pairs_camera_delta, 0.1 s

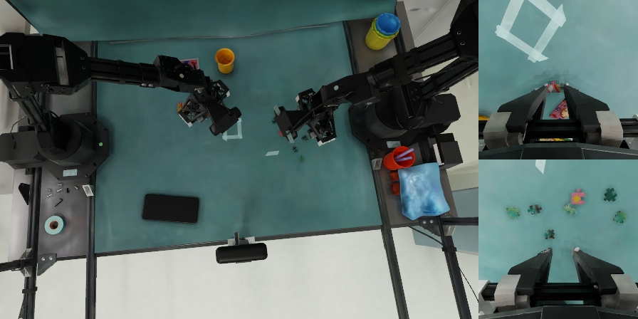R 209 -98 860, 0 21 98, -39 -90 20, 27. L -98 -143 888, 0 22 98, -76 64 -14, 23. Camera 861, -1 -21 -98

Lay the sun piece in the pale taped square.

R: position x=+0 y=+0 z=+0 grip=+1 | L: position x=-27 y=-24 z=-2 rotation rx=-0.1 ry=-3.8 rz=-21.1 grip=-4
